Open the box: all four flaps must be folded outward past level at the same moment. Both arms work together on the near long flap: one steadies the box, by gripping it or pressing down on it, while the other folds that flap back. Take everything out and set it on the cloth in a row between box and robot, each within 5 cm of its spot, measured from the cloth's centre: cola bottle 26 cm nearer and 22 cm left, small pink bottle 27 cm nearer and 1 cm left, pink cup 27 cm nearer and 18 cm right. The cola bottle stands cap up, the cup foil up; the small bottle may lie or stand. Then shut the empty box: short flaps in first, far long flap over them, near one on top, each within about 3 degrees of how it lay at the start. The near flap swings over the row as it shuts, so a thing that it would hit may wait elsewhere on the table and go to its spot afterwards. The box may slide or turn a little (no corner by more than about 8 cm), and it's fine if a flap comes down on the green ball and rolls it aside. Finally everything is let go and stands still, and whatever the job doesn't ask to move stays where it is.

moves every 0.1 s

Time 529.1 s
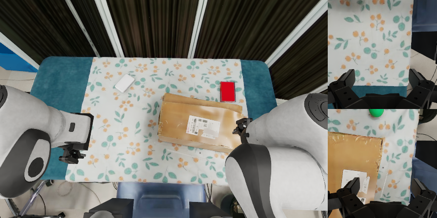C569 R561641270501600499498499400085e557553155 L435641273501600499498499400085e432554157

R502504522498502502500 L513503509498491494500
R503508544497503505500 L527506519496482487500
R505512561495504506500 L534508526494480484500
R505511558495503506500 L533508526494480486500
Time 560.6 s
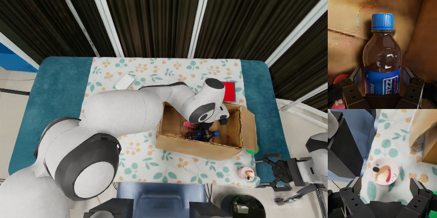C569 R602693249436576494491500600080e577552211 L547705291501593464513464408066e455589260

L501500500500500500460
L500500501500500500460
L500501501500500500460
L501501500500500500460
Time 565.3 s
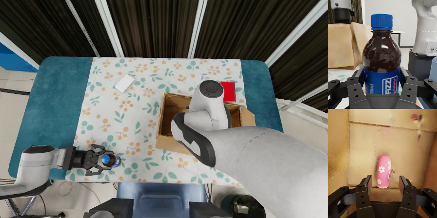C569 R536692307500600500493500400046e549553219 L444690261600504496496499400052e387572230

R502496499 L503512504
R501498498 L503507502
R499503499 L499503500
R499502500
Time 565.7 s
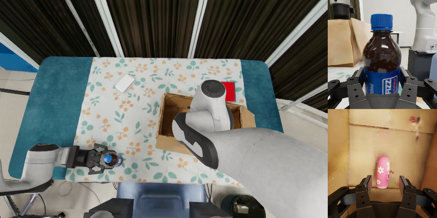C569 R536691306500600499493499400046e550553218 L445693262600503494494500400052e385576232

hold
hold
hold
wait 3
R496513501508504499500 L500500501500500500533
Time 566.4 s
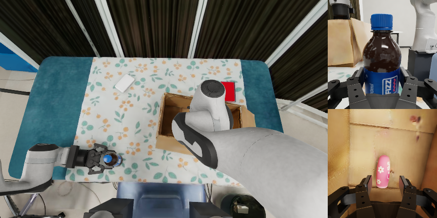C569 R536691307500600501492501400046e549553219 L444693262600503494494500400052e385576232

R492525501515507498500 L500500501500500500533
R493533498514505498500 L500500501500500500533
R497529499509503499500 L501499500500500500525
R503520508504502500500 L490497500499500500517
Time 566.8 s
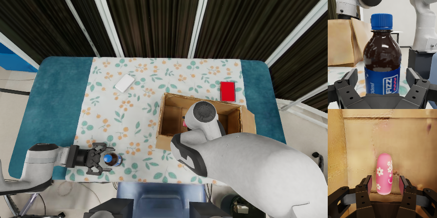C569 R533703307502599517486517402046e546556224 L444693262600504494494500400081e384576232

R502520506 L479495501500500500508
R500513502 L466492501
R500503503 L463491501
R500497500500500500460 L479494500
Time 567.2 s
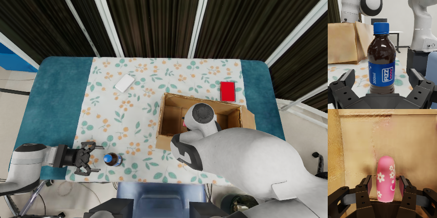C569 R534707308502598517485517403044e544559229 L432691263600504495495501400085e382576229

R500498499500500500460 L494497500
R500499499500500500460 L504500500
R500499499500500500466 L502501501
R500499499500500500470
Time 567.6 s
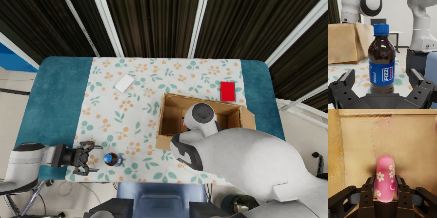C569 R533707308502599517486517403030e544559228 L431691263600504494494500400085e383576229

R500500499500500500470
R500500500500500500470
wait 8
R501485499 L502498524498504507500
R501470498 L503497548497509514500
R498455494 L508494564497513518500
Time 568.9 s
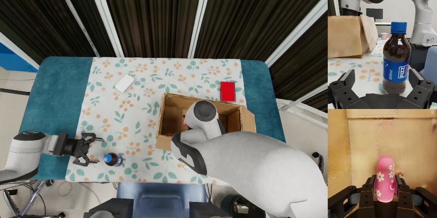C569 R533699308502598517486518403030e547555222 L432690275598516486486497401085e387574233

R495453490 L511495559497512516500
R491450487 L514503547500511512500
R490446485 L518505543502512511500
R489443483 L533507542504515510500
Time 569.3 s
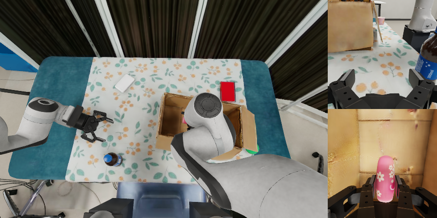C569 R529677303502598517486517403030e555548203 L440690296589534469469494405085e397575242

R488445482 L540508540506516509500
R485456476 L542509537506516506500
R484464470 L540509537505516505500
R482479460 L540509537504518505500
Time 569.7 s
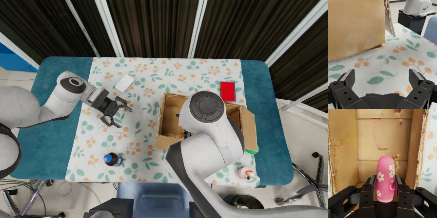C569 R523659293502599517486517402030e563546185 L458694311576545453448499415085e406583254

R480487454 L542508538504519504500
R477501452 L542507539503518503500
R476508454 L540507539501518502500
R477523462 L536506537500517501500
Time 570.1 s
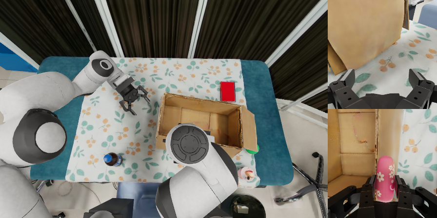C569 R513660274502599517486517402030e567548173 L477697325559550437427500432085e418600266

R487517481 L522504526500511501500
R487522485 L517502522500508500500
R492511493 L511500516500508500500
R484530487 L509501512499506501500
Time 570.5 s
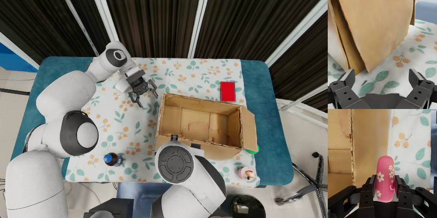C569 R508668267502599517486517402030e564547175 L484699333550550429418500442085e428619272

R481543489 L506502505
R476557486 L496498502
R476556487 L493496501
R478551490
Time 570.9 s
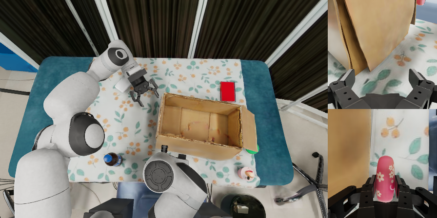C569 R498689261502599516486517402030e552547192 L484699333549550429418499443085e430623273

R478553489 L502500500
R484545493
R492535499 L498499501
R499520504
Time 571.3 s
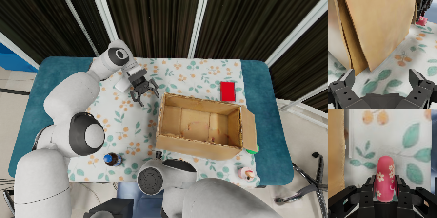C569 R493706258502599516485517402030e541552211 L484699334549550429418499443085e431623273

R499513502
R499506500
R499502500
hold
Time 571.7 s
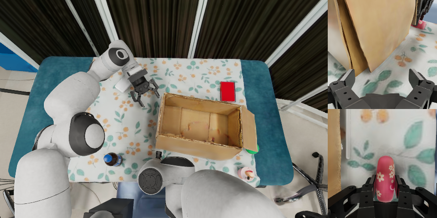C569 R493708258502598517486517403030e540553215 L485699333549550429418499443085e431623273

hold
R500501500500500500522 L505505493
R500501500500500500522 L510510486
R500501500500500500522 L513513481
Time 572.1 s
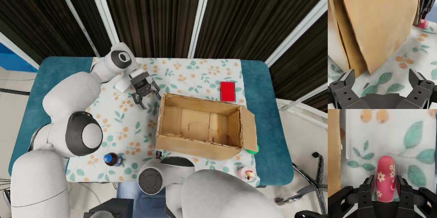C569 R493708258502599517486517403041e540553214 L487701330549550429418499443085e430619272

R499500500500500500515 L512512482
R499484498500500500507 L505506484
R499468495 L501503484
R509453496500500499533 L494501489501501499500
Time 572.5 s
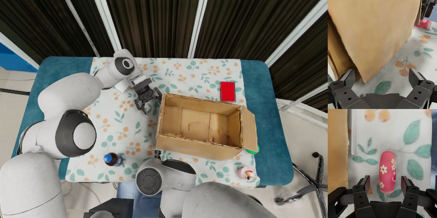C569 R493700258502598517485518403053e544550205 L489704324549550429418499443085e428613271

R517451497500500499533 L490503494501502499500
R524450503499500500531 L482501498500506500500
R526448505499500500522 L477499499500510500500
R528450507499499500513 L471489503500511500500
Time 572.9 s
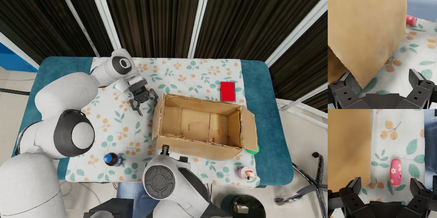C569 R502679260502598518485518403083e557547179 L481703323542550425413500451085e427612271

R529454508498499499505 L469484505500510500500
R531463513495499499500 L465469503499506500500
R532467518494498499500 L464461502
R535477526492497499500 L467453503
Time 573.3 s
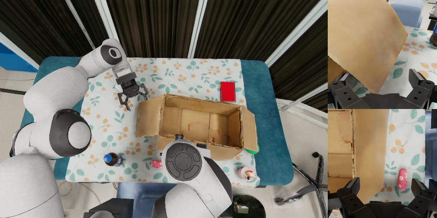C569 R514664267503599512488512402085e566548170 L467690324537550422410499457085e425610271

R537483529490497498500 L471450504
R539491534487496498500 L485449504
R539495540486495498500 L493447504
R540498542486495498500 L506446502
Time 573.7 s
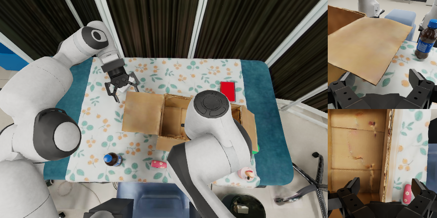C569 R531660282506600495493495400085e562547183 L461668326537550422410500457085e423602268

R539498541486495498500 L515446501
R538497540485495499500 L529453497
R539497540485495499500 L537459496
R539497542485495500500 L545469493
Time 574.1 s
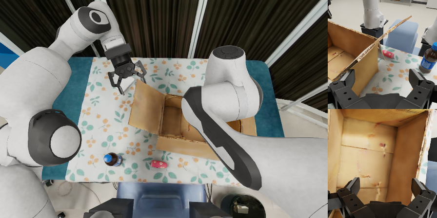C569 R548660299510596475500475403085e556549206 L474649325537550422410499457085e427596266

R537496541485496500500 L549477492
R538496541485496501500 L553490491
R538497541485495501500 L554499491
R539501534484494502500 L539500500
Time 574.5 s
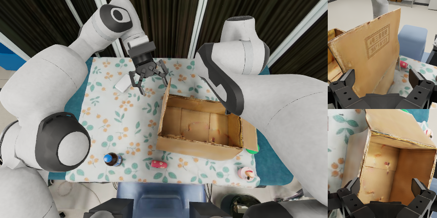C569 R565660315513589456506455411085e552560231 L495645322536550421409499458085e434594266

R539505529483494502500 L523496510
R541511518481493504500 L506495512
R542515512480491505500 L500498504
R544522502479490507500
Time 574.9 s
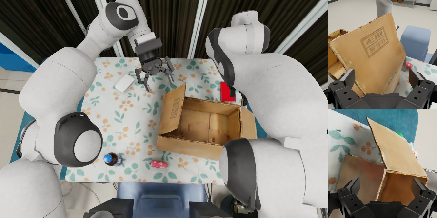C569 R583666321516574435519433428085e555581252 L499644325537550421410499457085e438600268

R544526496479490508500
R545529491478490509500
R546529492477491510500
R525516497487495506500
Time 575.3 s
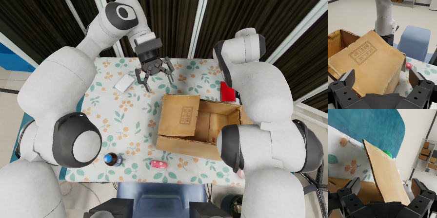C569 R602679317518553417534418455085e563604265 L499644325537550422410499457085e438600268

R507503502496499503500
R494490503
R496492499
R501504497
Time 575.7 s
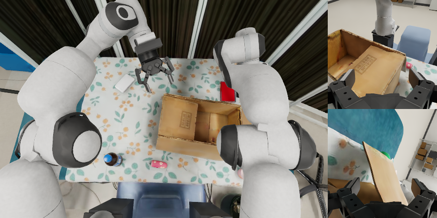C569 R602678318519552417536418456085e564609266 L499644325537550422410499457085e438600268

R501504498
R498498501
R498497501
hold
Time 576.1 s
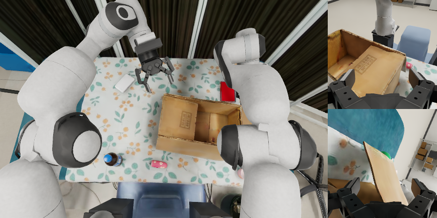C569 R602678318518553417536418456085e564609266 L499644325537550422410499457085e438599268

hold
hold
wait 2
R503508489500499500500 L493505494499494502500
R503508489 L490508491498492503500
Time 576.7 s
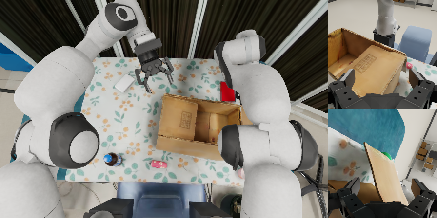C569 R602680316518553417537418456085e564607265 L498645324539550423412497453085e436596266

R505514480500498499500 L481514482496486506500
R505512482 L479517478493483508500
R506515479500498499500 L480521474492481508500
R508505488 L483521473491482508500
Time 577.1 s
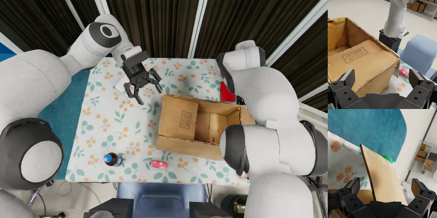C569 R604685309520553417537418457085e563598262 L489651316552547429426482435085e426579256

R509495496 L488521475490482509500
R517479498 L495522475489483510500
R525470496 L497524475488483510500
R527458496 L500525474486484510500
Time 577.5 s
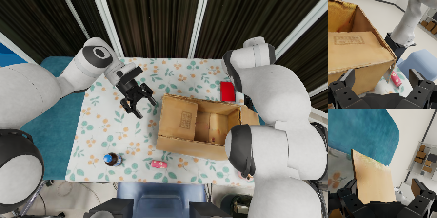C569 R612677308520553418537418456085e565594261 L486661306562544435449460424085e424570249

R523452497 L502524474485484511500
R510446499 L502524475485485511500
R501446499 L503524476485485510500
R488448500 L502524475484485509500
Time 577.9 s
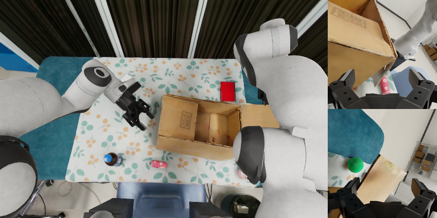C569 R615655307520553418537418456085e565587257 L486671295570539440474436428085e424567245

R480450500 L502525475483486509500
R468457502 L502524475483487509500
R462462503 L502524476483487509500
R454474503 L502524475482487509500
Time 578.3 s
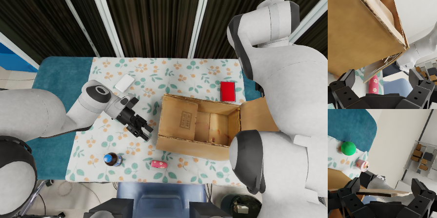C569 R601638309521553418537418457085e561583254 L487681285577533446497417444085e424567245

R450482503 L502524475481487508500
R448494504 L502515486489493504500
R447501505 L501506497498498501500
R467503514504501502500 L501498504
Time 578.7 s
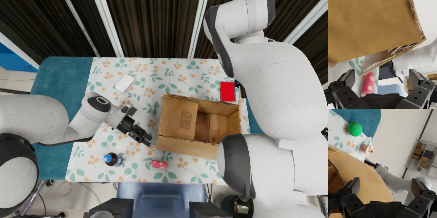C569 R580636311521554418538418456085e555582254 L487686280580531449506411455085e423568246

R487501522507501504500 L500498501
R509509521515503510500 L500500498
R515521515520504514500
R516529510524504515500
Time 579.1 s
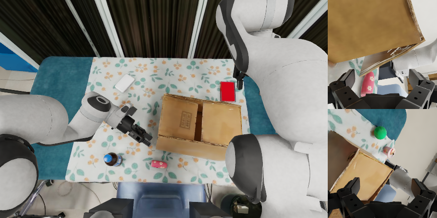C569 R583641320508574433547438438085e559578251 L487686280580531449506411455085e424568246

R513527509523503514500
R512528511523503514500
R513529512523503514500
R515528511523503515500
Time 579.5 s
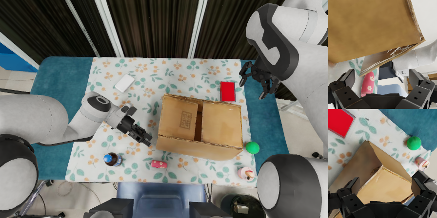C569 R588652325488591461554473420085e565565239 L487686280580531449506411455085e424568246

R514527511523503514500
R511529509523503514500
R510531508524502514500
R507532503524501515500
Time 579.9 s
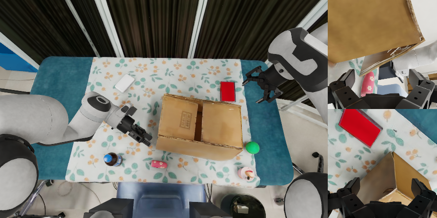C569 R594664330468594494552513416085e570560231 L487686280580531449506411455085e424568246

R505533501524501515500
R502536496524501514500
R501537494524501513500
R498539491525500513500
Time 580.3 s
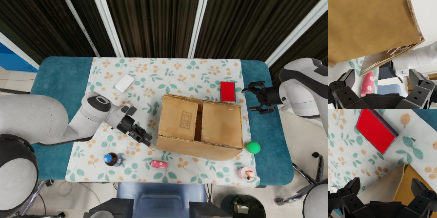C569 R595678328449582525545551426085e576560228 L487686280580531449506411455085e424568246

R497539491526500514500
R498541490526501513500
R498541490525501513500
R499522495515501507500
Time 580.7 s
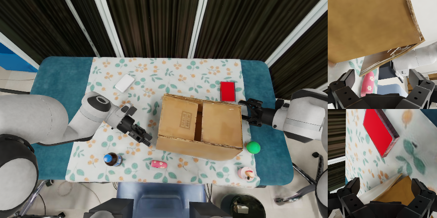C569 R594695323436558550532579448085e585566232 L487686280580531449506411455085e424568246

R500506500505500502500
R498492505
R497495503
R500504497
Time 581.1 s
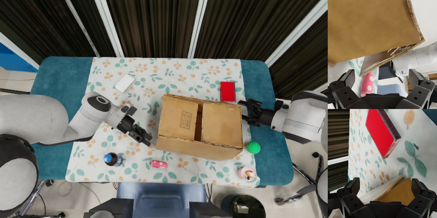C569 R594694324436557551532580450085e586567233 L487686280580531449506411455085e424568246

R501502498
hold
hold
hold
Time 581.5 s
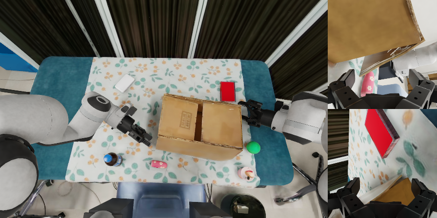C569 R594694324436557551532581450085e587567233 L487686280580531449506411455085e424568246

hold
hold
R492509505500502500500
R484517510500503500500
R480521514
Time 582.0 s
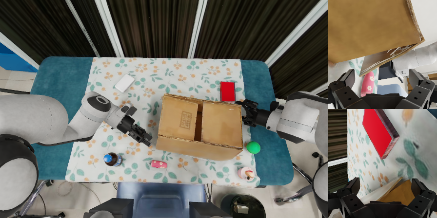C569 R589699326437557552531580449085e586568235 L487686280580531449506411455085e424568246

R484517514
R492506513
R492502511
R490500510500501500500
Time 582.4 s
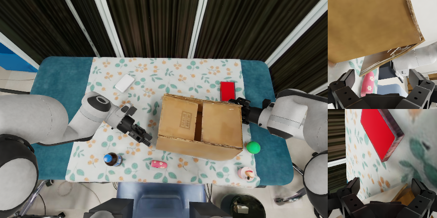C569 R585701330437557553531580449085e585571238 L487686280580531449506411455085e424568246

R490501511
R498500511497510502500
R506498513495518505500
R508495512495519506500
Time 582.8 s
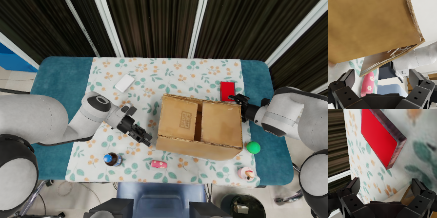C569 R585701335444558559518579441085e584570239 L487686280580531449506411455085e424568246

R505493513496517507500
R503489516502508507500
R501486518507499507500
R503491512506497505500
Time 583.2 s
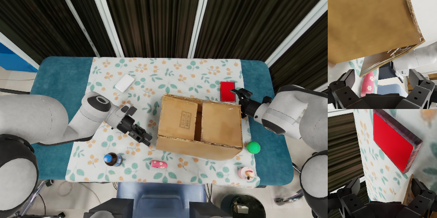C569 R586695341444550566505581442085e584570238 L487686280580531449506411455085e424568246

R505500503
R498502499
R497500501
hold
